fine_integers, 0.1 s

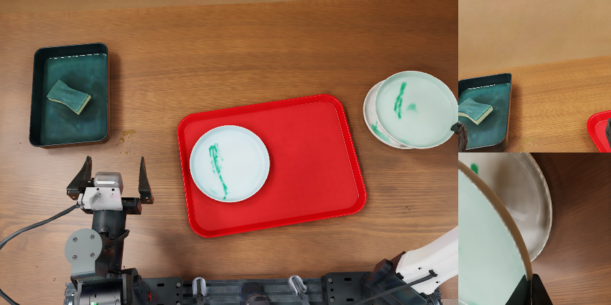R 325 -453 104, 21 32 -92, -51 -77 -38, 3. L 242 258 185, 100 -2 -9, -3 -100 -9, 97. Camera 41 43 888, 30 0 -95, -3 -100 -1
32504,-45292,10445,-26442,7890,-1554,255,24207,25844,18532,-22874,1248,-20870,9660

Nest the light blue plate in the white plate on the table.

33386,-45727,8953,-26149,8314,-1698,0,24207,25844,18538,-22862,1252,-20881,9660
